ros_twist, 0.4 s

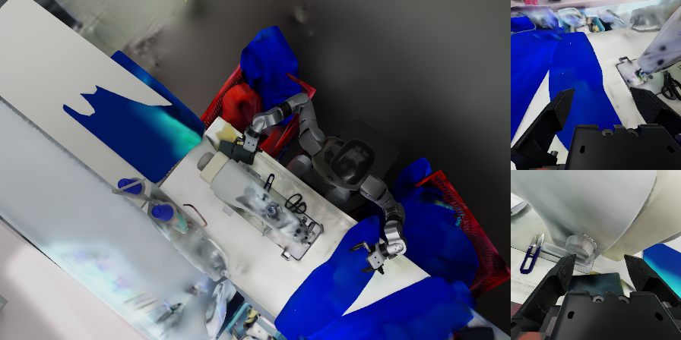R 182 -337 148, 84 6 -54, 25 -92 30, 70. L 232 281 166, 73 -32 -60, -35 -93 6, 82. Camera 373 -112 1451, -14 -11 -98, -62 79 0

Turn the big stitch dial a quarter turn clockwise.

right_twist: {linear: {x: -0.012, y: 0.050, z: -0.041}, angular: {x: -0.17, y: -0.21, z: -0.20}}
right_gripper: {position: 0.069}
left_twist: {linear: {x: 0.000, y: 0.000, z: 0.000}, angular: {x: 0.00, y: 0.00, z: 0.00}}
left_gripper: {position: 0.082}
